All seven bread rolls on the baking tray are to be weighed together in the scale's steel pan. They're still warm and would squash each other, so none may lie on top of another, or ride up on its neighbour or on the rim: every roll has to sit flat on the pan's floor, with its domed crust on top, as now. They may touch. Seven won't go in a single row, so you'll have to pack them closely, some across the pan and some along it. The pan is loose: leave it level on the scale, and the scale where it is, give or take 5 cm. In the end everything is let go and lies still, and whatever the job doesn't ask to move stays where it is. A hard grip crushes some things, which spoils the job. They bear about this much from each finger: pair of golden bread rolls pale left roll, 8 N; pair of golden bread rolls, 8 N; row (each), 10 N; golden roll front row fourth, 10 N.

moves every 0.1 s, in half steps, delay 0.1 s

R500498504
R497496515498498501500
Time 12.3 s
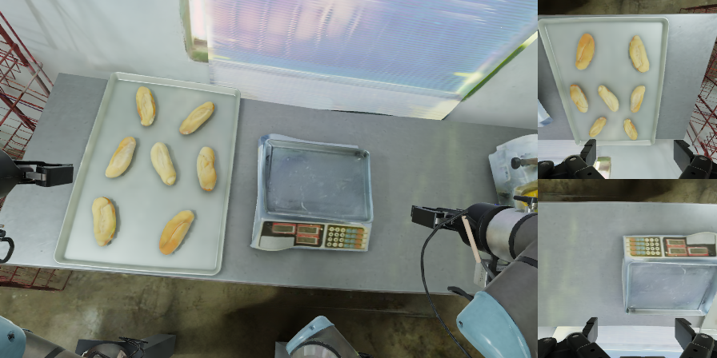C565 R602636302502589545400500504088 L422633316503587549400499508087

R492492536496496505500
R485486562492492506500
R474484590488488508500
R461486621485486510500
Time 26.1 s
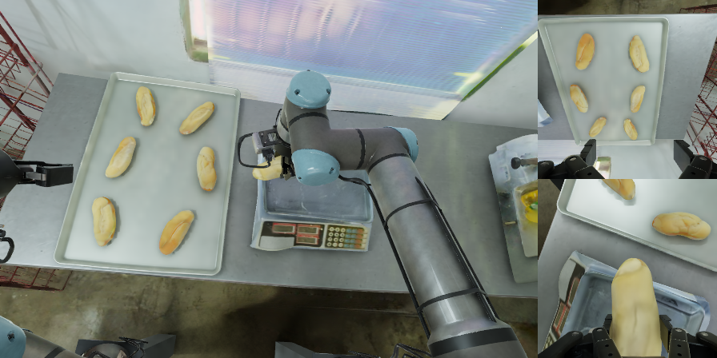C565 R538684342500600499480501598055 L422633316503587549400499508087

R566496441502556499500
R548498457500540500500
R531500473500526500500
R518500486500514500500
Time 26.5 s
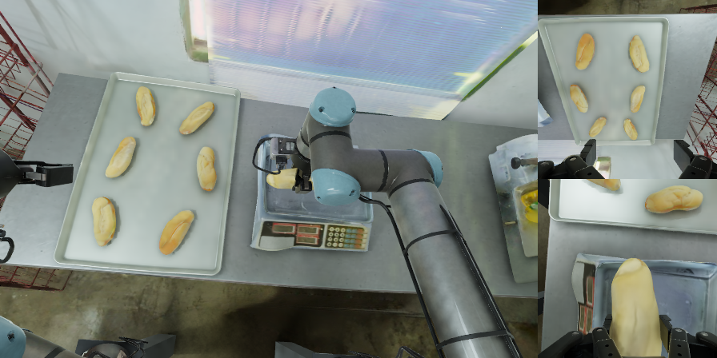C565 R546684335500600500502500600055 L422633316503587549400499508087

R508500494500508500500
R504500498
hold
hold
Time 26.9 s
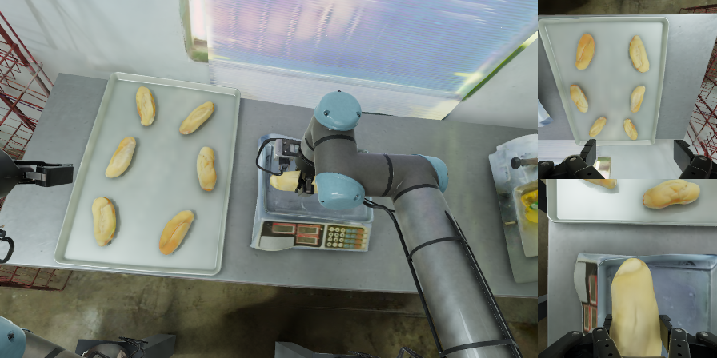C565 R547684334500600500505500600055 L422633316503587549400499508087

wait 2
R499510494
R498520488
R498530479
R496534475
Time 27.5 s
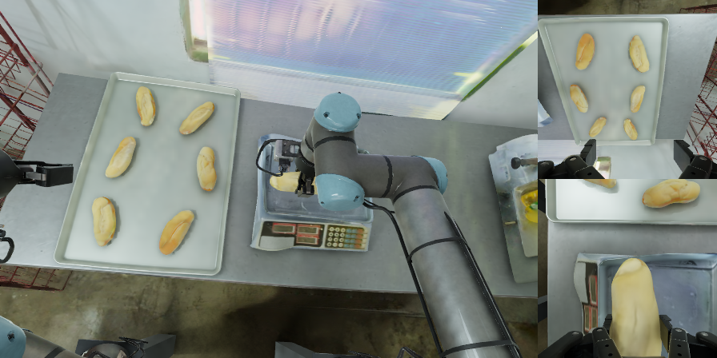C565 R547685334500600500506500600055 L422633316503587549400499508087

R497538472
R497532477
R497534481
R497536486
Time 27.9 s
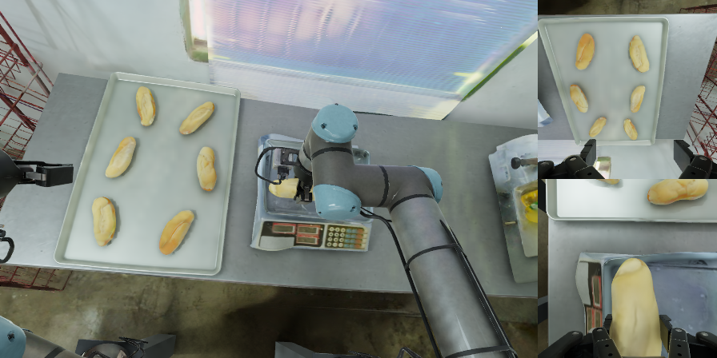C565 R547689331500600500506500600055 L422633316503587549400499508087

R497542490
R497544490
R498546492
R496540493
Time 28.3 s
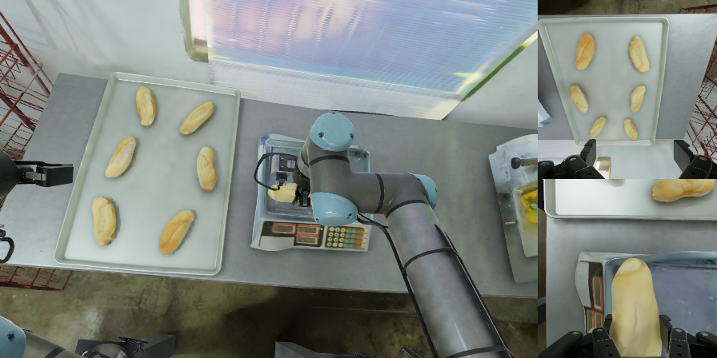C565 R546694329500600500506500600055 L422633316503587549400499508087

R497538495
R498536496
R499534498
R499534498
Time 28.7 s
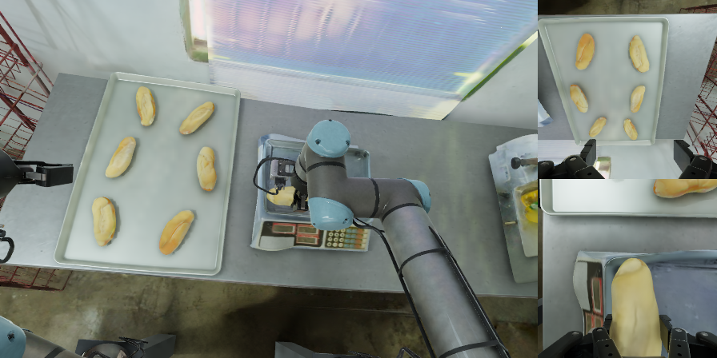C565 R546698329500600500506500600055 L422633316503587549400499508087

R497532499
R497528499
R497526499
R497524499
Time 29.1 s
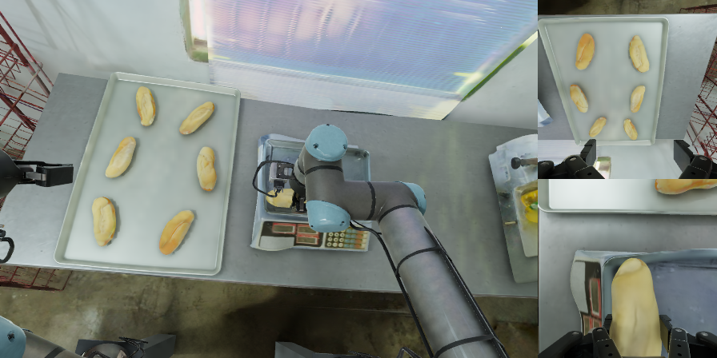C565 R546702329500600500506500600055 L422633316503587549400499508087

R499522498
R500520500
R500518500
R500516500
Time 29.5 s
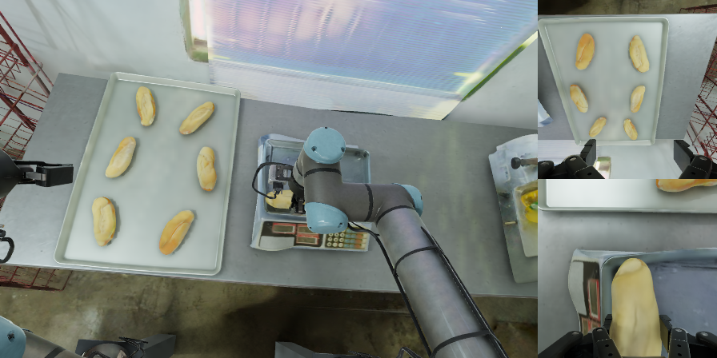C565 R546704329500600500506500600055 L422633316503587549400499508087

R500514500
R500514500
R500512500
R499512498
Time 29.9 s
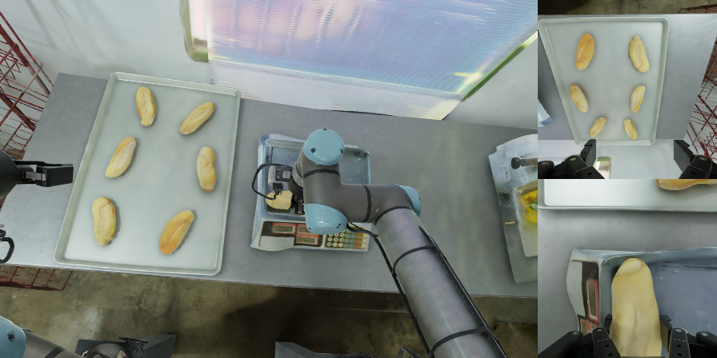C565 R546706329500600500506500600055 L422633316503587549400499508087

R499510498
R499508498
R500508500
R498510501
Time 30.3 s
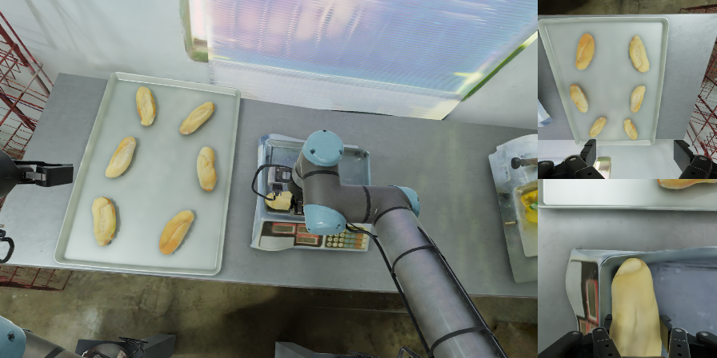C565 R546707329500600500506500600055 L422633316503587549400499508087

R498510501
R498510501
R500510500
R499508498
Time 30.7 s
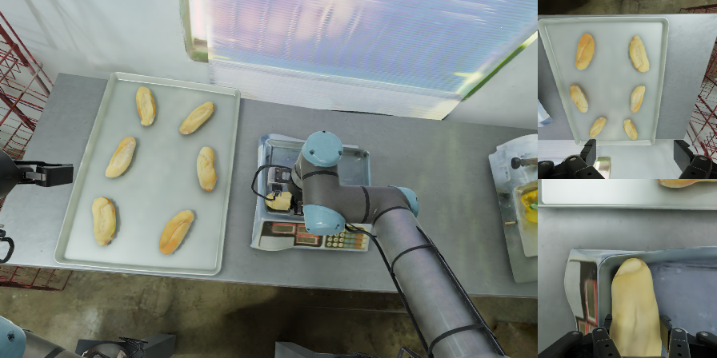C565 R546708329500600500506500600055 L422633316503587549400499508087

R499508498
R499506498
R500504500
hold
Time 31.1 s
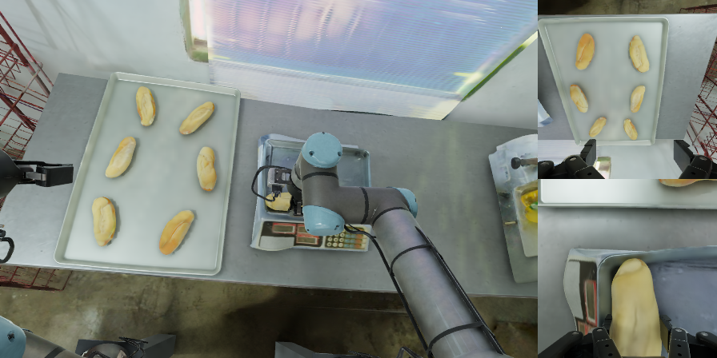C565 R546709329500600500506500600055 L422633316503587549400499508087

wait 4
R498500501500500500506
R498500501500500500506
R500492500500500500506
R500484500500500500506
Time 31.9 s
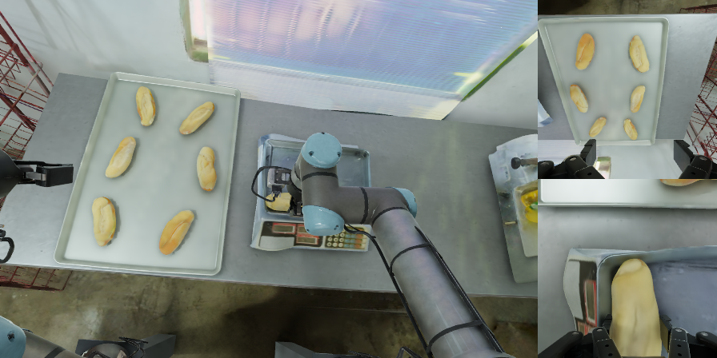C565 R546709329500600500505500600060 L422633316503587549400499508087

R500456500
R500428500
R486392507
R472362515
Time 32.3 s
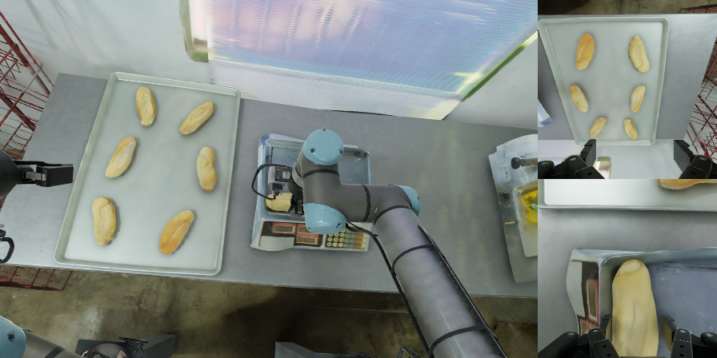C565 R546703329500600499505501600061 L422633316503587549400499508087

R445350528500484500500
R423346538500468500500
R433384532500470500500
R451422523500476500500
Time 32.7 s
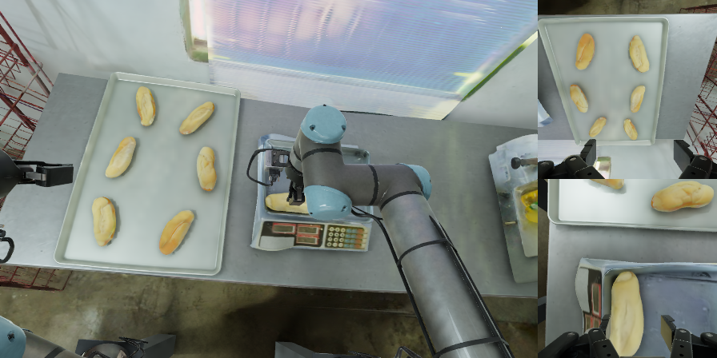C565 R539686333500600500498500600061 L422633316503587549400499508087

R471456513500484500500
R485478506500492500500
R492490502
R497496499
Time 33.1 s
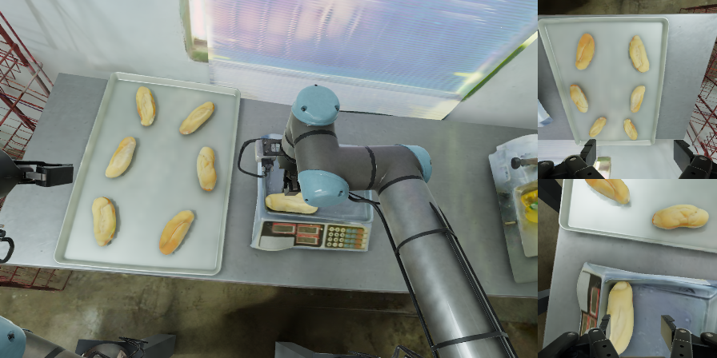C565 R536680334500600500491500600061 L422633316503587549400499508087

hold
R502502499
R504504498
R504504498
R504504498
hold
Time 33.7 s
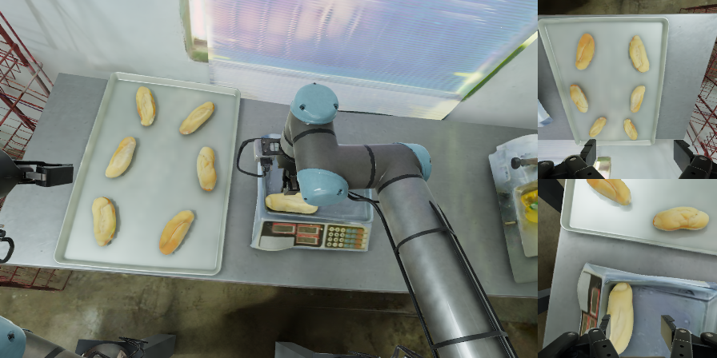C565 R536681334500600499491501600061 L422633316503587549400499508087

hold
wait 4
R497500504500498500500
R490502512500490500500
R480508522500480500500
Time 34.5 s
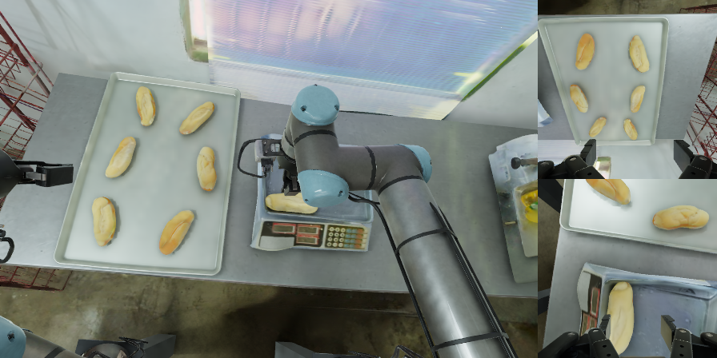C565 R536681334500600500491500600061 L422633316503587549400499508087

R466516535500466500500
R452524547500452500500
R438534559500438500500
R425542568500426500500
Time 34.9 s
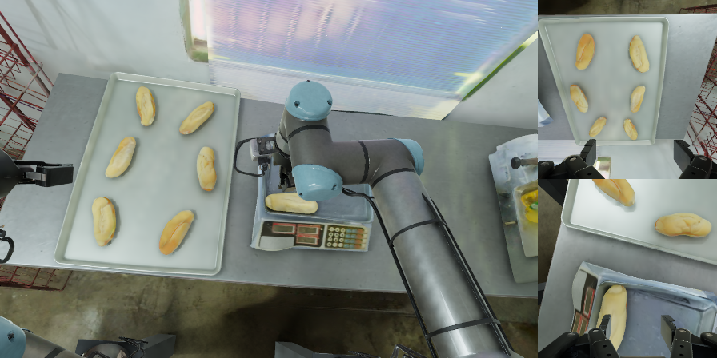C565 R532683339500600500476500597061 L422633316503587549400499508087

R412552574500414500500
R399562579500406500500
R388570580500400500500
R381578579500396500500
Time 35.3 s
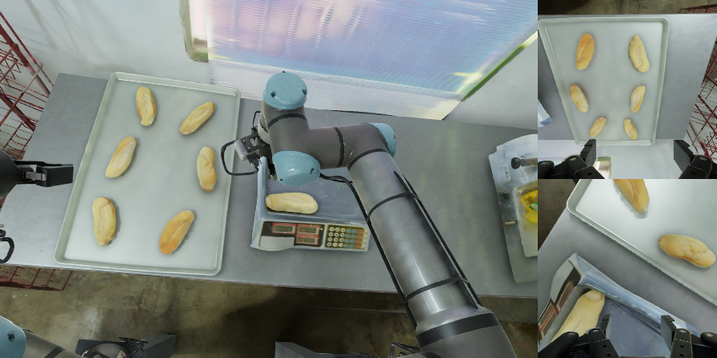C565 R521689348500600500444500583061 L422633316503587549400499508087

R375586576500394500500
R370592571500392500500
R369596565500394500500
R370598558500396500500
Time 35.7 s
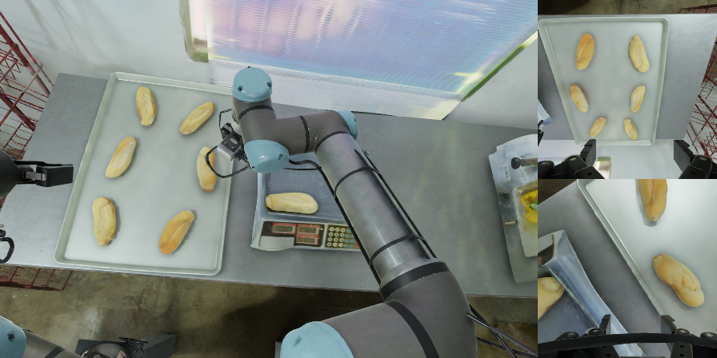C565 R507699357500600500414500550061 L422633316503587549400499508087

R375598551500402500500
R382594543500410500500
R393588533500418500500
R407578525500430500500
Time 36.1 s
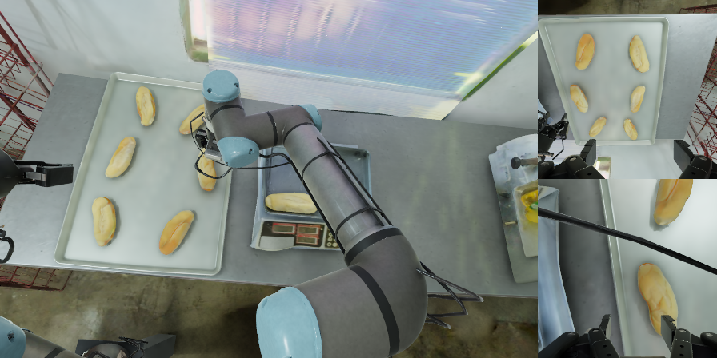C565 R492710363500600500401500513061 L422633316503587549400499508087

R424564519500444500500
R443548511500458500500
R463532508500474500500
R477520503500484500500
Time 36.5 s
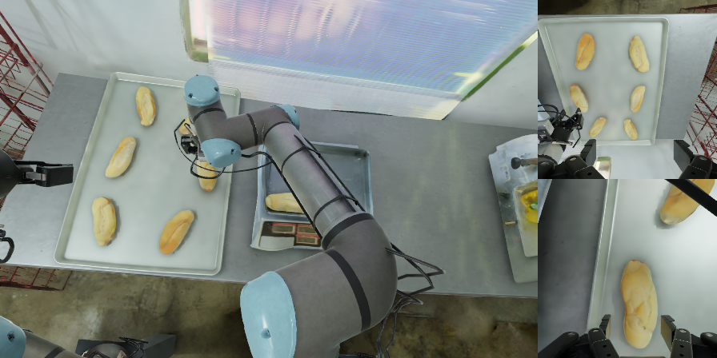C565 R484717365500600500400500490061 L422633316503587549400499508087

R488512502500492500500
R494508501
R496504500
R497504499
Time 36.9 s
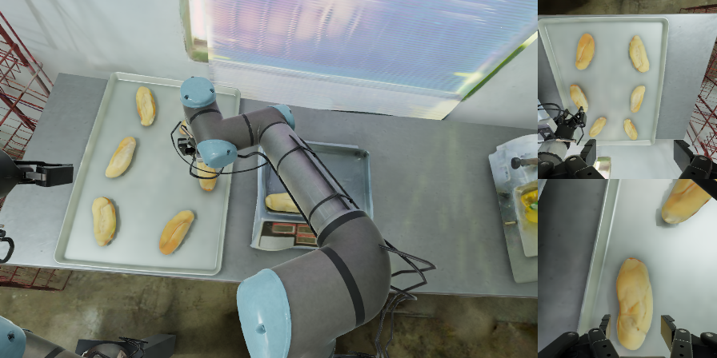C565 R483718365500600500401500487061 L422633316503587549400499508087

R497502499
hold
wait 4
R501510497500500500517
R499518494500500500517
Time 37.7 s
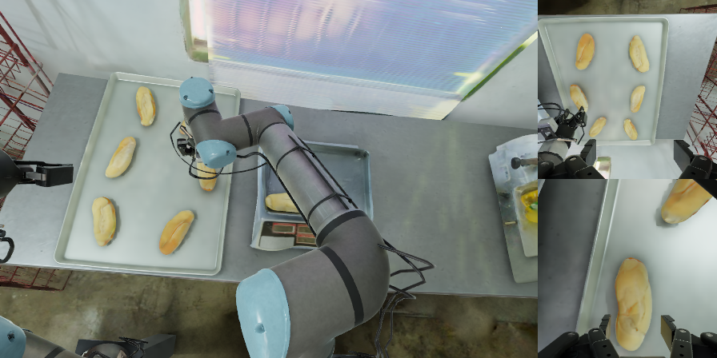C565 R482718365500600500401500487061 L422633316503587549400499508087

R499530494500500500517
R500538491499498498516
R499534494
R499536494
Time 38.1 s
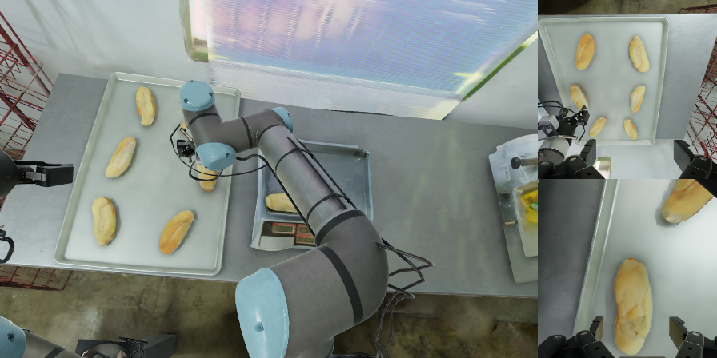C565 R482721364500600500401500487077 L422633316503587549400499508087

R500534496
R500534496
R501532497
R501530497
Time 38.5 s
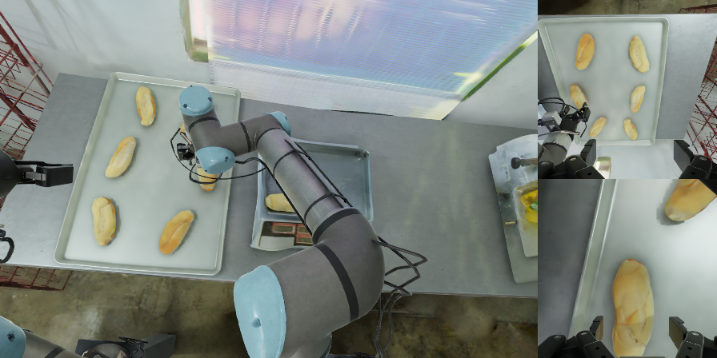C565 R482725364500600500401500486077 L422633316503587549400499508087

R501528497
R502526499
R502526499
R502524499
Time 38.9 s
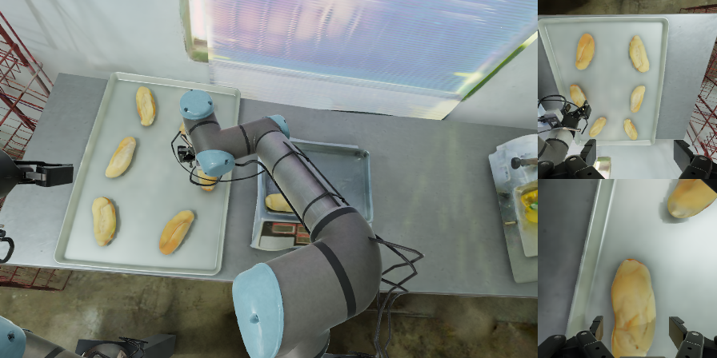C565 R482728364500600500401500486077 L422633316503587549400499508087

R502522499
R502518499
R502516499
R502516499
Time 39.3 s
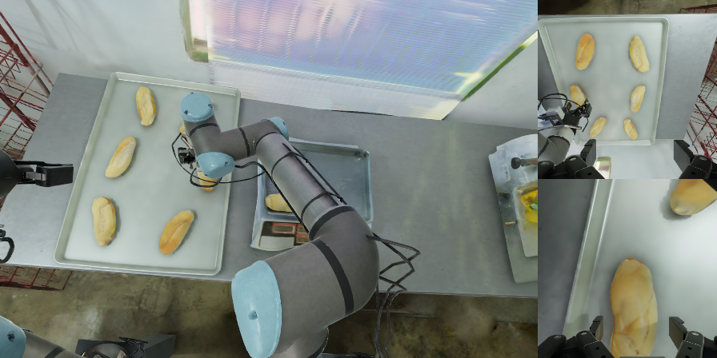C565 R482730364500600500401500486077 L422633316503587549400499508087

R502514499
R502514499
R502512499
R502512499
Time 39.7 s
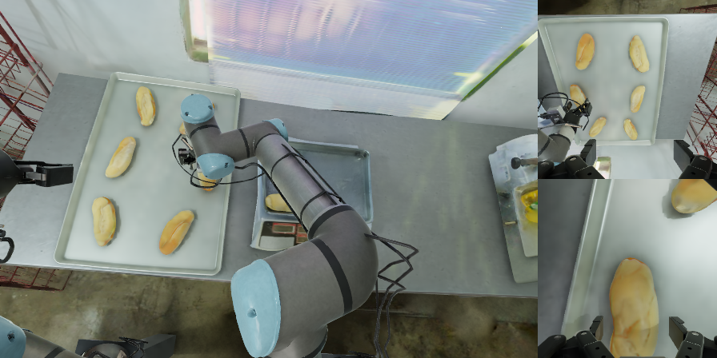C565 R482732364500600500401500486077 L422633316503587549400499508087

R502510499
R502510499
R502510499
R502510499
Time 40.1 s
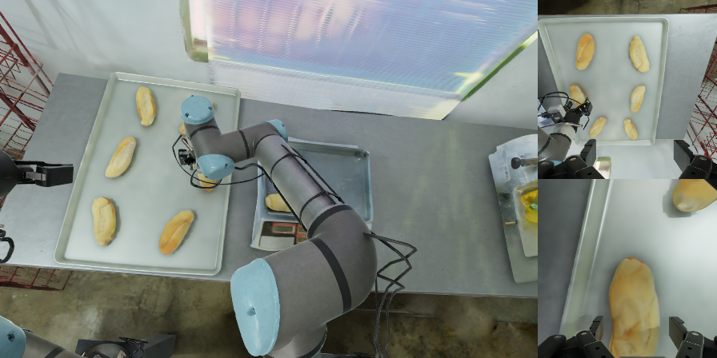C565 R482733364500600500401500486077 L422633316503587549400499508087

R501510497
R501510497
R501510497
R502510499
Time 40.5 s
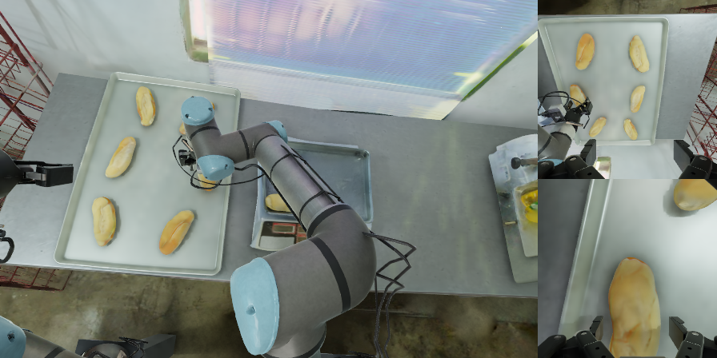C565 R482734364500600500401500486077 L422633316503587549400499508087

R502508499
R502506499
R502504499
R502504499
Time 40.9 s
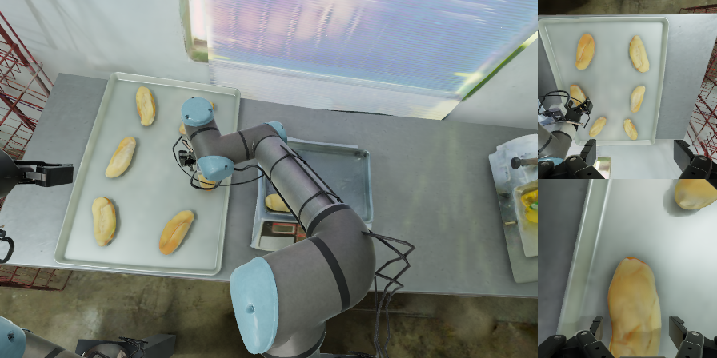C565 R482735364500600500401500486077 L422633316503587549400499508087

hold
hold
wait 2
R500498500500500500477
R500498500500500500477
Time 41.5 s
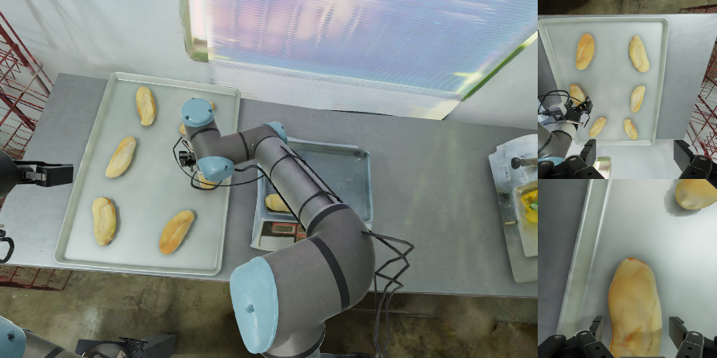C565 R482735364501600500401501486077 L422633316503587549400499508087

R500498500500500500477
hold
R500498500500500500490
hold
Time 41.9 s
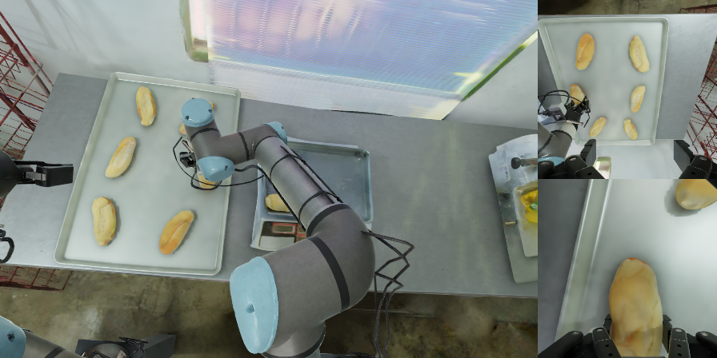C565 R482735364501600500401501486055 L422633316503587549400499508087

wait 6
R500488500
R500478500
R500452500
R500428500
R508392498
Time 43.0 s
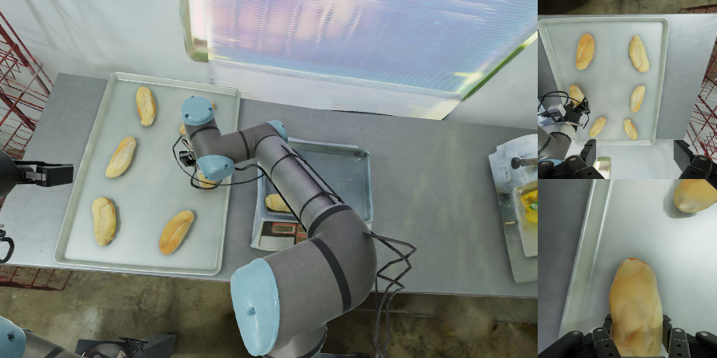C565 R482731364501600500401501486054 L422633316503587549400499508087

R515362494
R535344489501516502500
R553334481501532502500
R574338473501548502500
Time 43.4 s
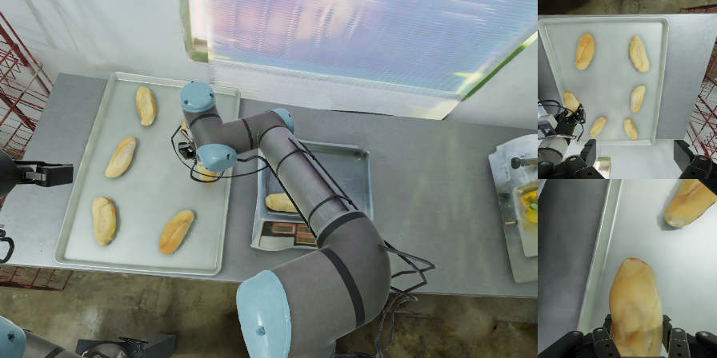C565 R484715363500600500401500489054 L422633316503587549400499508087

R591342467500558500500
R575384470498548501500
R553424477498534501500
R533458485498520501500
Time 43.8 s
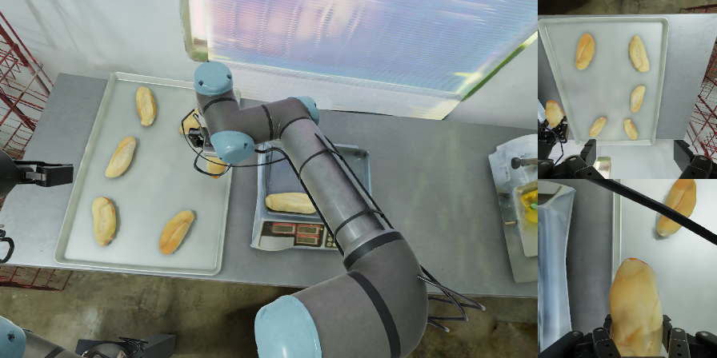C565 R494697360500600500400500510054 L422633316503587549400499508087

R516482492500510500500
R509494495
R504500498
hold
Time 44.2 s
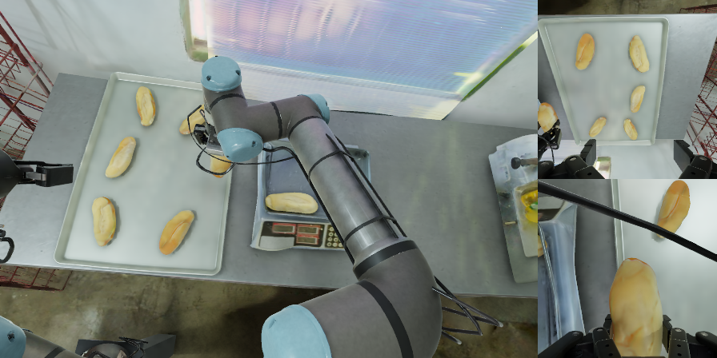C565 R496695359500600500401500514054 L422633316503587549400499508087

hold
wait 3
R514498502500504500500
R557494502498520501500
R619488499498544501500
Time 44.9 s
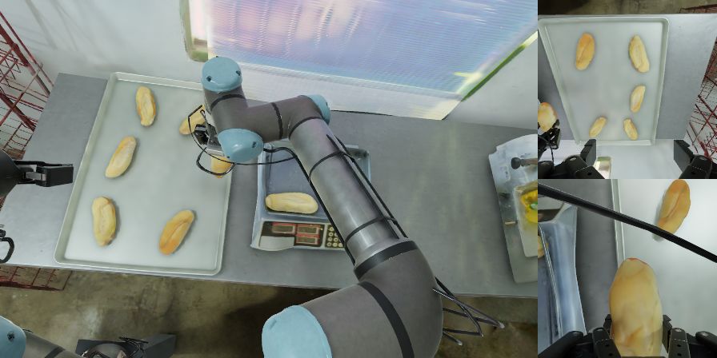C565 R497695359500600500401500515054 L422633316503587549400499508087

R691478491500574500500
R755474474500600500500
R714478475500586500500
R745480452500602500500
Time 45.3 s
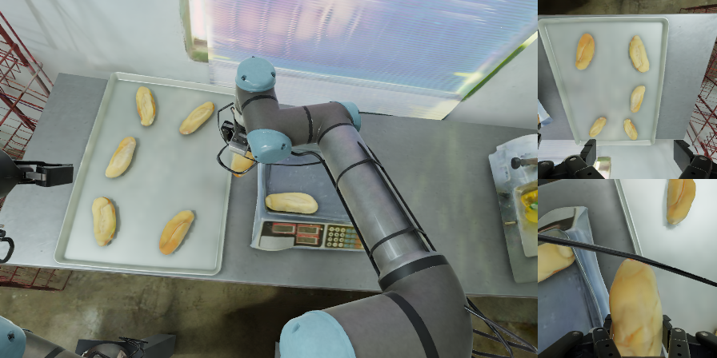C565 R520693358500600500411500545054 L422633316503587549400499508087

R764486427500614500500
R712490436500594500500
R731496410500606500500
R730502388500614500500
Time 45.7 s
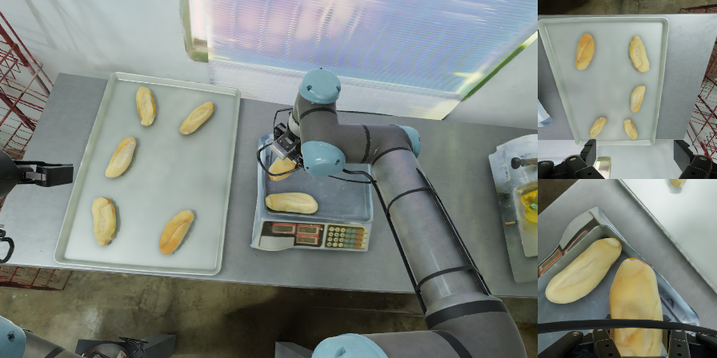C565 R548691351500600500437500578054 L422633316503587549400499508087

R680504405500592500500
R678508390500598500500
R660514386500594500500
R643516388500588500500
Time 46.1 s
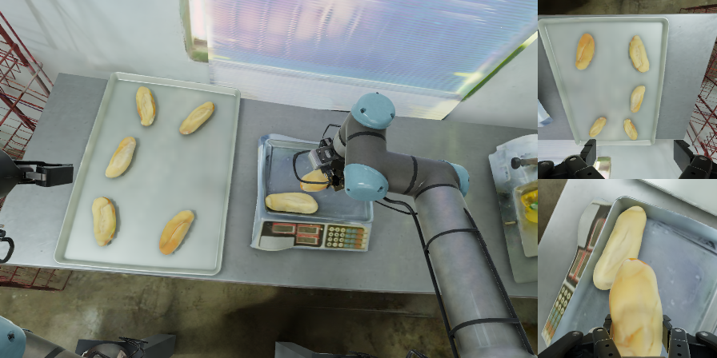C565 R572692338500600500474500597054 L422633316503587549400499508087

R611514405500572500500
R573510433500550500500
R542506458500530500500
R520504478500516500500
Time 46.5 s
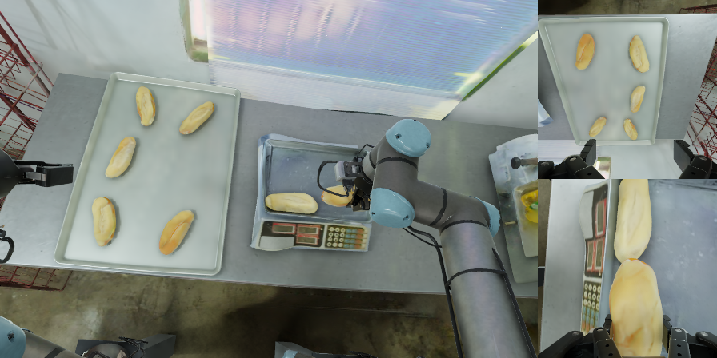C565 R585693328500600500502500600054 L422633316503587549400499508087

R511502490500508500500
R504500495
hold
hold
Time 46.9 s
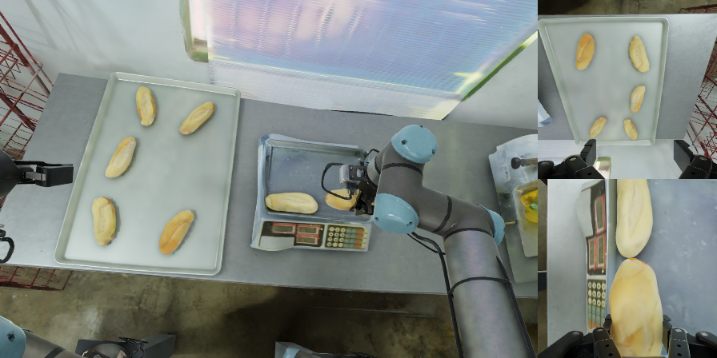C565 R586694326500600500506500600054 L422633316503587549400499508087

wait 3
R497508504
R497514504
R498524505500498500500
R499530503
R499536503
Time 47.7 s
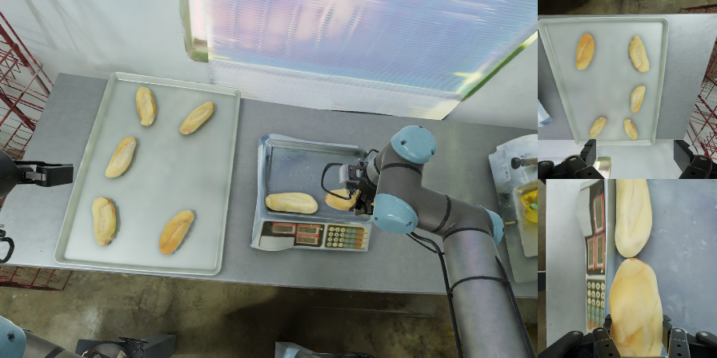C565 R586695327500600500505500600054 L422633316503587549400499508087

R498536501
R500536500
R500534500
R500532500
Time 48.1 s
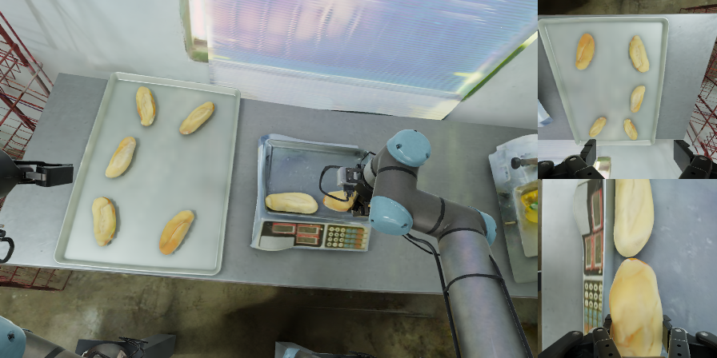C565 R586699327500600500505500600054 L422633316503587549400499508087

R500528500
R500526500
R500524500
R500522500
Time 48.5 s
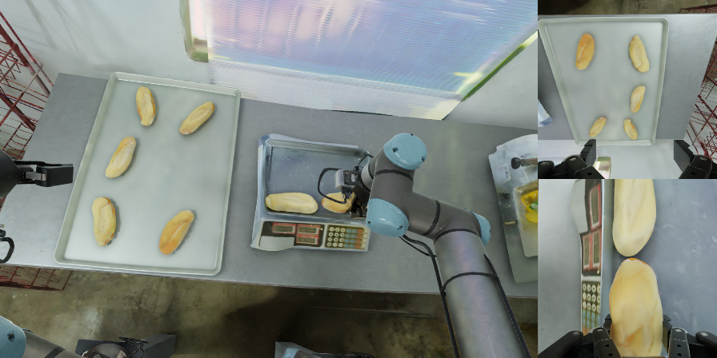C565 R586702327500600500505500600054 L422633316503587549400499508087

R500520500
R500518500
R500516500
R500514500
